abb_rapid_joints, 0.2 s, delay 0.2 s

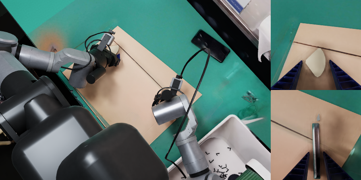R joints -53 -17 62 -88 -35 79 -48, 347 31 18, 25 16 -96, 54 -84 0, 35. L joints 7 63 -36 -121 -6 58 3, 297 366 17, 60 22 -77, 34 -94 0, 68. Camera 142 7 1149, 11 13 -98, 78 -63 0
T_ROB_R: MoveAbsJ [-53.2,-17.4,62.3,-87.6,-35.3,79.1,-48.3], vmax, fine, tool0;
T_ROB_R: g_MoveTo 35.1;
T_ROB_L: MoveAbsJ [7.1,63.0,-36.1,-121.1,-6.3,57.8,2.6], vmax, fine, tool0;
T_ROB_L: g_MoveTo 67.9;

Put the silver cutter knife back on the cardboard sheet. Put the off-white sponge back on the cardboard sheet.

T_ROB_R: MoveAbsJ [-56.3,-19.9,59.1,-98.4,-39.0,89.0,-44.6], vmax, fine, tool0;
T_ROB_R: g_MoveTo 35.4;
T_ROB_L: MoveAbsJ [10.8,72.2,-30.9,-134.1,-0.6,63.7,0.9], vmax, fine, tool0;
T_ROB_L: g_MoveTo 67.5;
